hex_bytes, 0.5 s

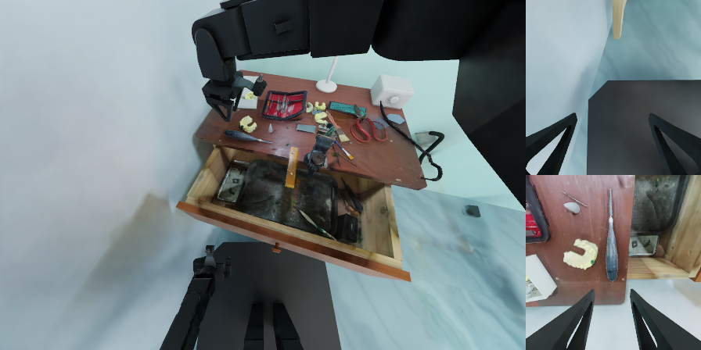R -95 282 371, -1 100 0, -28 -1 -96, 48. L -200 745 1, -1 86 50, 100 1 0, 99. Base. Camera 382, 0 87 50, 100 0 0

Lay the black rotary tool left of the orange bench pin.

done
